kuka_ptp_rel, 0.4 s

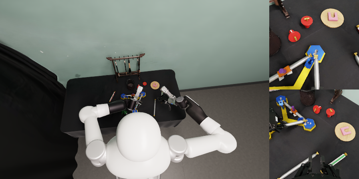R joints 67 82 -83 -111 68 29 15, 445 -236 152, 51 50 -70, 70 -71 0, 20. L joints -73 20 98 -91 -119 26 51, 455 -44 60, 43 -27 -87, -46 -89 5, 12. Camera 0 -2 1267, 44 0 -90, -5 -100 -2

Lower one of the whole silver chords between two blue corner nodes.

R: GRIP(19.7)
L: PTP_REL {A1 0.76, A2 -0.33, A3 0.60, A4 0.88, A5 0.99, A6 -0.52, A7 -0.84}
L: GRIP(0.0)
